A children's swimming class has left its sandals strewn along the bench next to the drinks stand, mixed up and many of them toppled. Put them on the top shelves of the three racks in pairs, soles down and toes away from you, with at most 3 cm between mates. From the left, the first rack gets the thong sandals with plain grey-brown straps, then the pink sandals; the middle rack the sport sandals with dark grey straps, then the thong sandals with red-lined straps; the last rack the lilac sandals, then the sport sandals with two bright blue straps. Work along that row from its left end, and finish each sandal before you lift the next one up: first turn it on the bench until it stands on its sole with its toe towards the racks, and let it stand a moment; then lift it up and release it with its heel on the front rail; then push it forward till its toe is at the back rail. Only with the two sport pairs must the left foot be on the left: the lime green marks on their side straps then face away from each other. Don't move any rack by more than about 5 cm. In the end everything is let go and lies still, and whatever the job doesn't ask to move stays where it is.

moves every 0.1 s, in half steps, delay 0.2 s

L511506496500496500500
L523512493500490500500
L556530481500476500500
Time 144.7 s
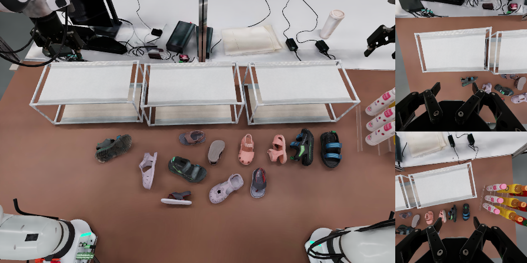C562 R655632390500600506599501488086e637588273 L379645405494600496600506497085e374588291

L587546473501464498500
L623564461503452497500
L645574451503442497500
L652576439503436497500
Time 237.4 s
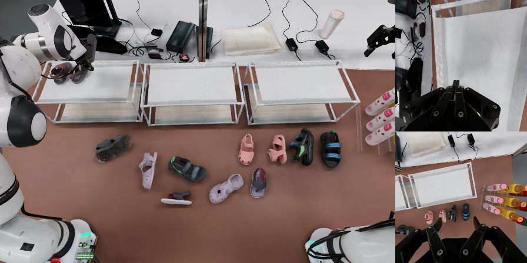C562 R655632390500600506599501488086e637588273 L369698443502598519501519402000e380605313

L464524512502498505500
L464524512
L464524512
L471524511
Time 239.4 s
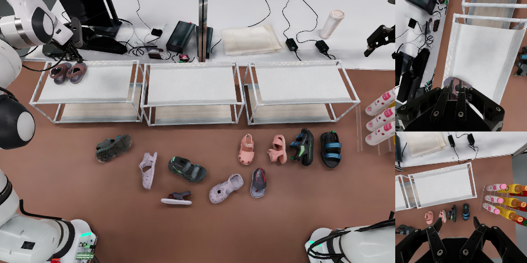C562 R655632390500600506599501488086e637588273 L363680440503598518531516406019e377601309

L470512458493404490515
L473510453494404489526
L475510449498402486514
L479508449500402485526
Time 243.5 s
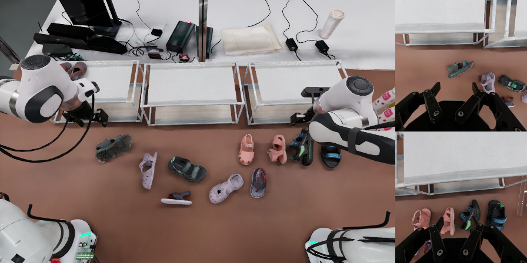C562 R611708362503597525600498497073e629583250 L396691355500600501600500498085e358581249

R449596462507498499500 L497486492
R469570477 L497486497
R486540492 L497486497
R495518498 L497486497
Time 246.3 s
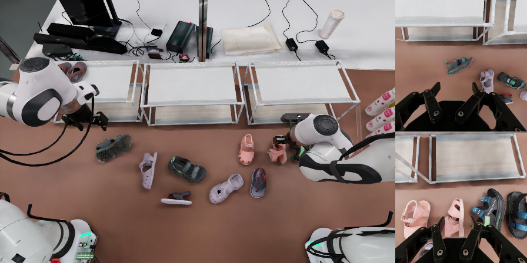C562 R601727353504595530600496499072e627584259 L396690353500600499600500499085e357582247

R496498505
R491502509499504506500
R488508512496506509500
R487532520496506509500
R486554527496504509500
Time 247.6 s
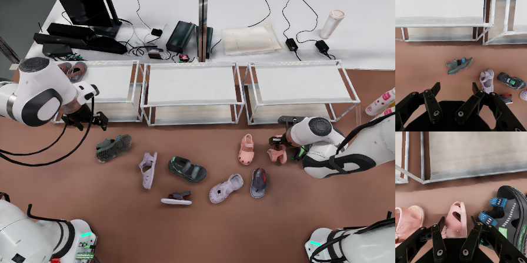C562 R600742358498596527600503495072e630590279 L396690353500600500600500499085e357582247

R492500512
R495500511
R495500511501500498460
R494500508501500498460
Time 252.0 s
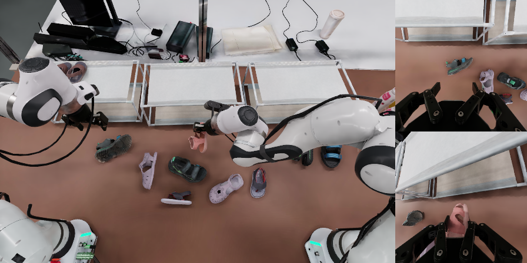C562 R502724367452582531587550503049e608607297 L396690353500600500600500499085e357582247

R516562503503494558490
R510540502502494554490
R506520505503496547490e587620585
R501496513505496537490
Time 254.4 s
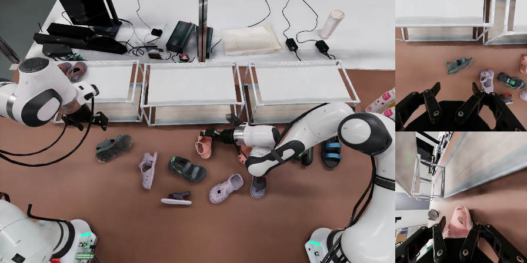C562 R509739369421554529557582505068e629636321 L396690353500600500600500499085e357582246

R572452486492506459511
R558434482486510434511
R530422467479508414516
R513408460477506404506
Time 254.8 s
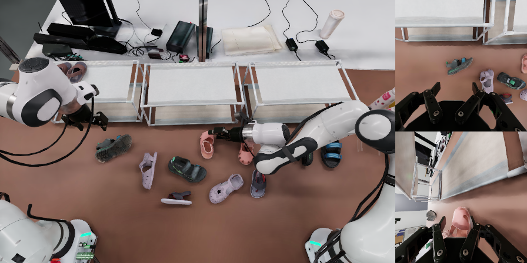C562 R519738369427563527565576501079e634628316 L396690353500600500600500499085e357582246

R493414447473502403506
R477430444474500407500
R465452451475496419500
R454474460476494432500
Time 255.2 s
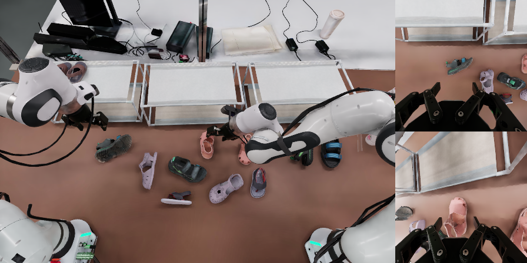C562 R519730359466593512594534498085e621607302 L396690353500600500600500499085e357582246

R460492482482496452500
R465504500488500468500
R476510515492506483500
R485510524498508490500
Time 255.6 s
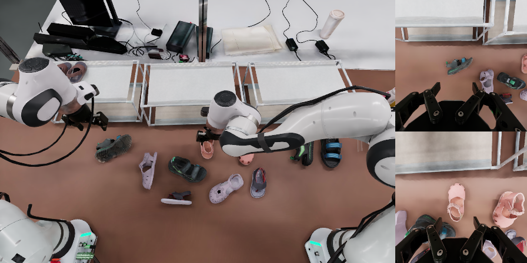C562 R514725350496600501600504504085e610605297 L396690353500600500600500499085e357582246

R492502527502508495500
R493494525504508495500
R495490522506506496500
R493486521506506496500
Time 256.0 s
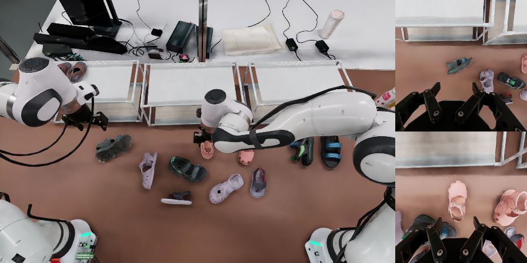C562 R513728350498600497600502503085e607609299 L396690353500600500600500499085e357582246

R494488517506506496500
R495492511505506498500
R499498506
R503500503
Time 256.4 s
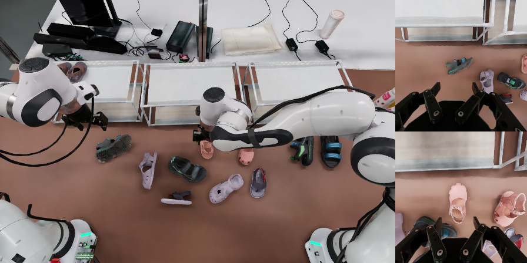C562 R512727352499600499600501502085e606609299 L396690353500600500600500499085e357582246

R505502502
R505500502
hold
hold
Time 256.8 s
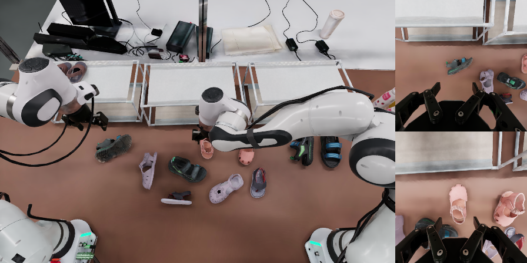C562 R512727353500600500600500500085e606609299 L396690353500600500600500499085e357582246

hold
R512496497 L513504499
R525490498 L526508501
R558478497 L561520501
R592464495 L593532502
R630448493 L634548505499494502500
R655434486 L658562509498494505500
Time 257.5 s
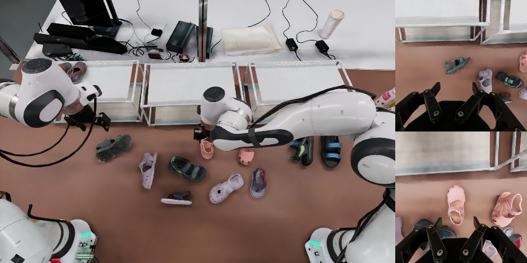C562 R517726354501600500600499499085e609606297 L402690352502600500600498498085e358582248

R672428478 L673574514497494507500
R679426473 L679578521497494507500
R680428471 L683576527495494506500
R675430471 L682576529495494506500
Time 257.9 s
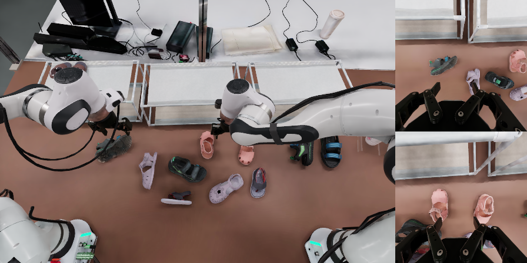C562 R539717356501600499600499499085e618597287 L425697350502600502600498498085e366581256

R673432475 L685576528496494505500
R670432477 L687578527496494505500
R670432477 L689580523496494505500
R670430477 L690582521496494505500
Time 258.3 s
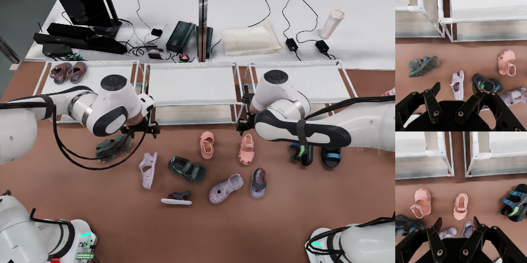C562 R565708355500600499600500500085e623587269 L451705351501600502600499499085e382583268

R667430478502500501500 L692584522495494502500
R660430480 L692586520495494502500
R638438481 L692586520495494502500
R616446482501498507500e501498428 L691588518495494502500
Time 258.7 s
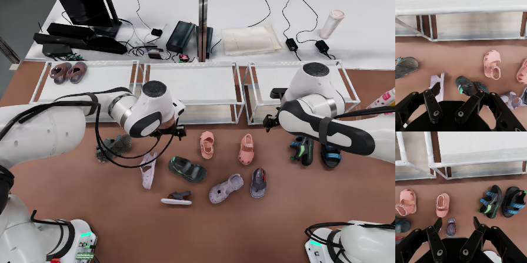C562 R592698354503600499600497499085e622584252 L476713352501600502600499500085e398589279

R576462481501496507500e502500446 L672584513494494504500
R545474483500496509500 L648580512494494504500
R513484482500494509500 L609566511493494506500
R495490482500494509500 L578554511493494506500
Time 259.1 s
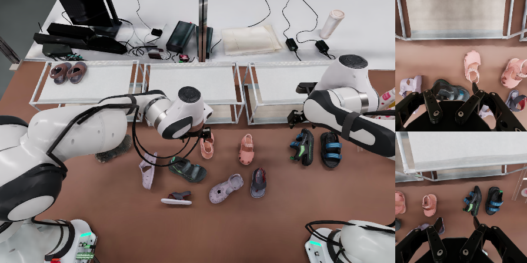C562 R609692354503600500600497497085e622583245 L502721352502600502600498500085e413600286

R488492484500494509500 L544542509493496506500
R485494485500494509500 L524534506496496505500
R487492485500494509500 L510530502496496505500
R487492485500496509500 L503528497495496506500
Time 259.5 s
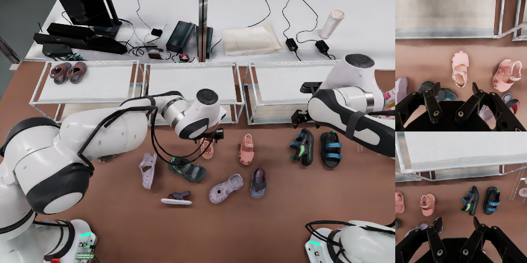C562 R610692354503600500600497497085e622583243 L511724354502600502600498500085e420607289

R490492487499496506500 L503530497495496506500
R493494490 L502530496495496506500
R495496496 L504528500496496505500
L505524502
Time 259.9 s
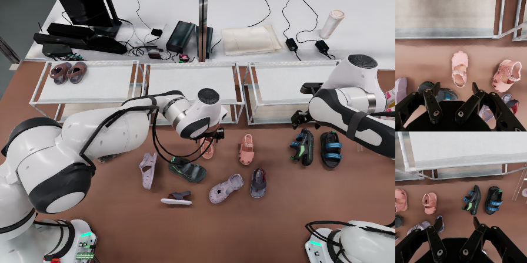C562 R609691352500600500600500499085e622583242 L511725354501600501600499501085e421608290

L503514503
R499504502 L499504506
L498496504
L497492501
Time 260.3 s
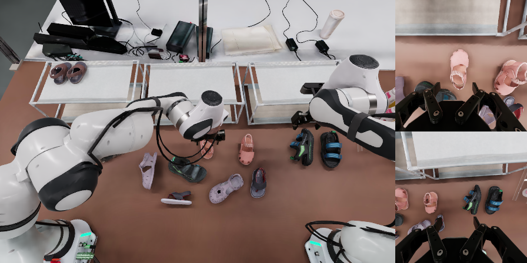C562 R609690352500600500600500500085e622583241 L512729354499600499600501503085e423610292

L496492498
L495494496
L495496496
L495496496
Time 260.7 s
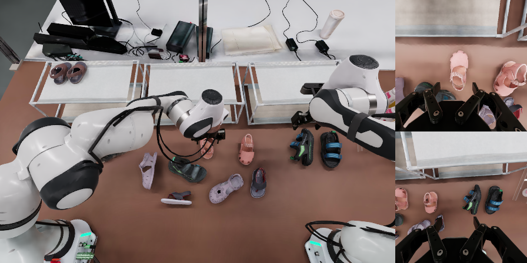C562 R609690352500600500600500500085e622583241 L512728354499600500600501503085e423611292

L495496496
L495496496
L495496496
L495498496
L495500496
L495500496
L495502496
L496502498
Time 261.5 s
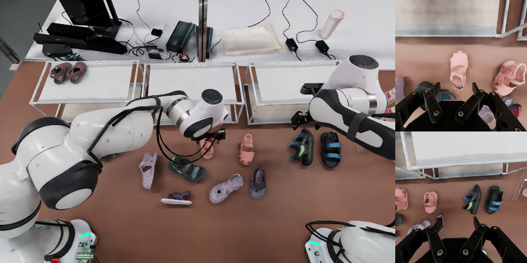C562 R609691352500600500600500500085e622583241 L512727354499600499600501503085e422611292

R500498504
R500498504
R500496504
R500498504
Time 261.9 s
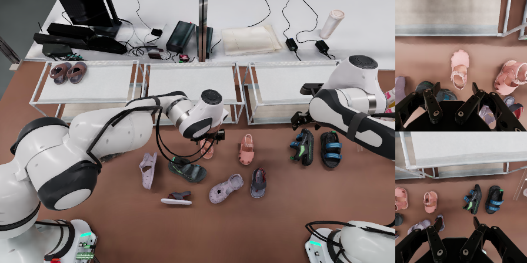C562 R609691352500600499600500500085e622583241 L511728354499600499600501502085e422610292

hold
hold
hold
hold
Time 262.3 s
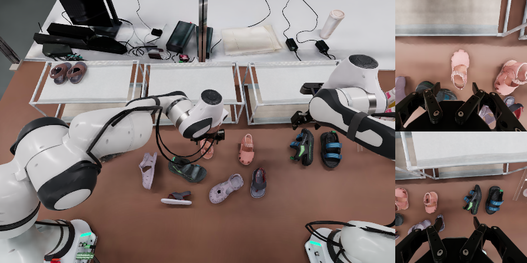C562 R608691352500600499600500500085e622583241 L511728354499600499600501502085e422610292

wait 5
L500510500
L500520500
L502550501
L504576502500502500500
L507596503
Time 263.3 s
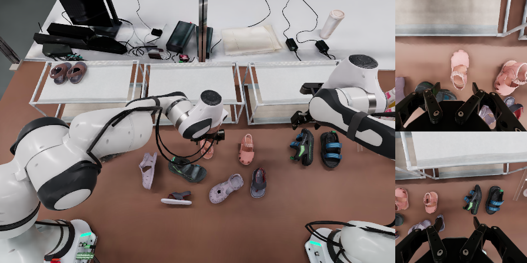C562 R608691352500600499600500500085e622583242 L511729353499600500600501502085e423611292

L511606505
L513592506
L513574506
L515548507
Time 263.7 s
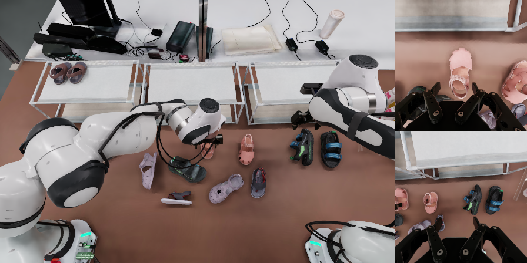C562 R608691352500600499600500500085e622583242 L510742353499600500600501502085e425615294

L516528507
L518514508
L518508508
L518508508
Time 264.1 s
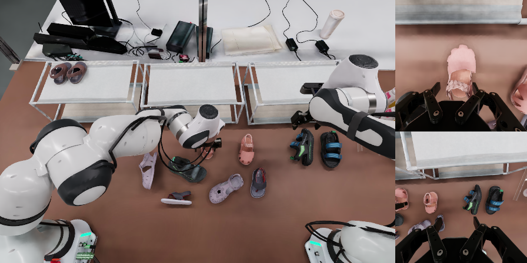C562 R608691352500600499600500500085e622583242 L510747353499600500600501502085e427618295

L518508508
L518508508499502497460
L516508509498502499460
L510510507498502499460
L505508504500502500460
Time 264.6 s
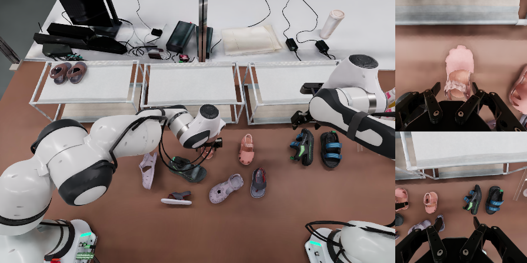C562 R608691352500600499600500500085e622583242 L511747353500600500600500502067e427619295

L499506502499502502460
L498504499497502501460
L496502498497502501460
L496502498498502499460
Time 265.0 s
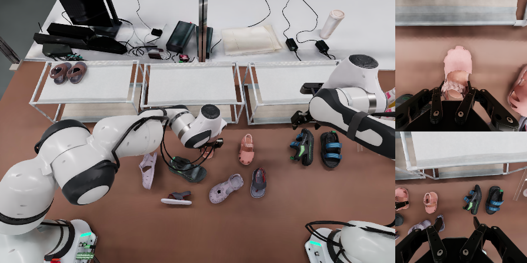C562 R608691352500600499600500500085e622583242 L512748354500600500600500502057e428620296

hold
hold
hold
hold
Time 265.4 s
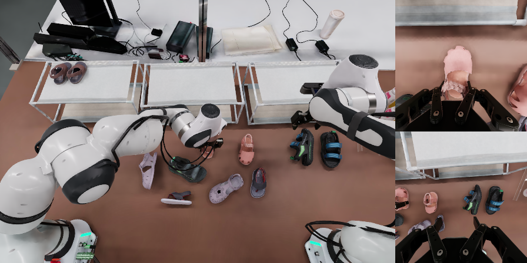C562 R608691352500600500600500500085e622583242 L512748354500600500600500501057e428620296

L496496498
L496490498
L496466498
L494442499
L486394502
L479352504
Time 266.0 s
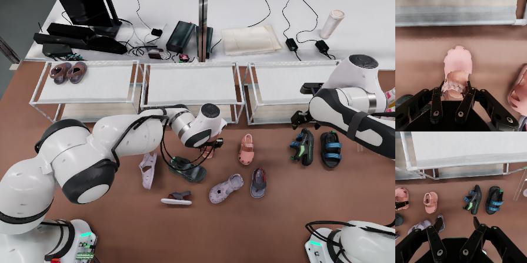C562 R608691352500600500600500500085e622583242 L512748354500600500600500500057e427619296

L471312502
L462292501
L455288497
L451294496
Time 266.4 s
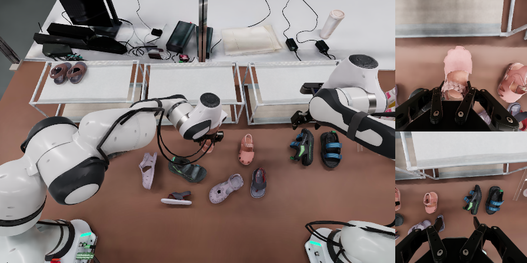C562 R608691352500600499600500500085e622583242 L511728357500600500600500500057e422611294

L437318498
L426340504
L403378516
L382408524
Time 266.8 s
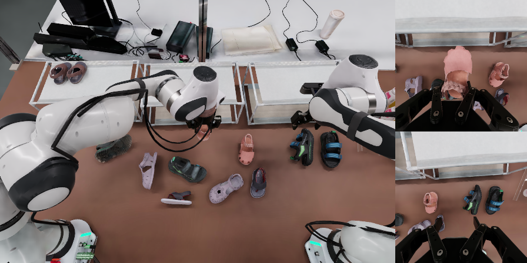C562 R608691352500600500600500500085e622583242 L504700360500600500600500500057e412601289

L353444531
L331468534496498500490
L318480535
L316484534
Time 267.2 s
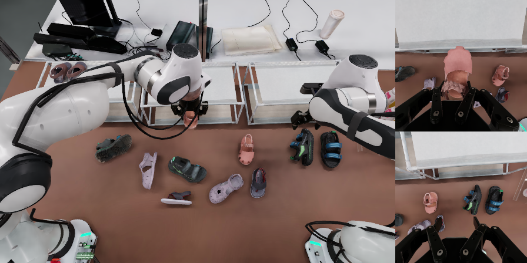C562 R608691352500600500600500500085e622583242 L487690369499600500600501499057e403594287

L321484534497496497490
L328482533498496495490
L332482532499496493490
L336482534500496491490
